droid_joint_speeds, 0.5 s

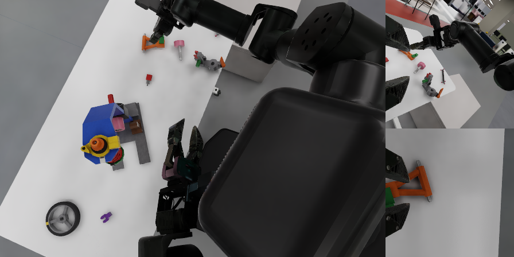R joints -19 -28 2 -72 -12 56 18, 519 -437 56, 50 2 -87, 6 -100 1, 35. L joints -17 56 -70 -148 -17 25 -16, 220 -95 314, 25 -88 -40, -78 6 -63, 43. Camera 161 16 958, 7 -16 -98, -93 -38 0

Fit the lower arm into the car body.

[-0.10, 0.04, 0.06, 0.23, 0.03, -0.15, 0.01, 0.64, 0.00, 0.00, 0.00, 0.00, 0.00, 0.00, 0.00, 0.56]
